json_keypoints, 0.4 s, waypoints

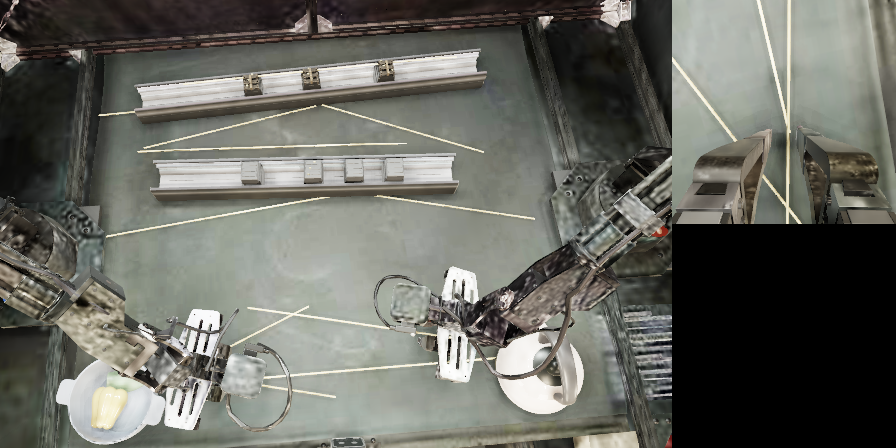R -161 -127 32, 7 40 -92, -97 24 3, 20. L -200 171 22, -7 -28 -96, -98 22 1, 21. Camera -283 11 831, 36 -2 -93, -8 -100 0
{"right": {"points": [-169.0, -174.9, 141.5, -141.3, -132.3, 30.9, -180.5, -122.5, 32.3]}, "left": {"points": [-191.6, 205.1, 136.4, -220.0, 175.7, 21.7, -180.0, 166.6, 21.5]}}

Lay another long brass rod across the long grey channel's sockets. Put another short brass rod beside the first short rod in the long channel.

{"right": {"points": [-168.0, -176.2, 122.7, -137.6, -135.9, 11.9, -177.4, -126.5, 11.9]}, "left": {"points": [-193.5, 203.5, 123.2, -221.6, 174.2, 8.4, -181.5, 164.6, 8.4]}}
